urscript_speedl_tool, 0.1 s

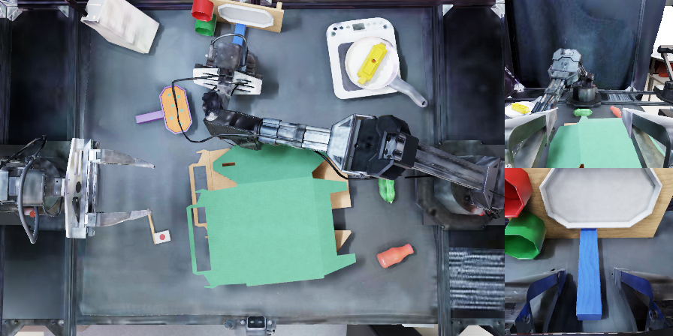R -44 835 309, 16 49 86, 98 1 -19, 50. L -170 567 -7, 100 0 -2, -2 -4 -100, 62. Camera 852, -1 100 4, 100 1 0

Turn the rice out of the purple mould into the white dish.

speedl(in_tool([-0.012, 0.001, 0.008, 0.00, 0.00, 0.00]), a=5) # right
rq_move(52) # right
speedl(in_tool([0.000, 0.000, 0.000, 0.00, 0.00, 0.00]), a=5) # left
rq_move(0) # left
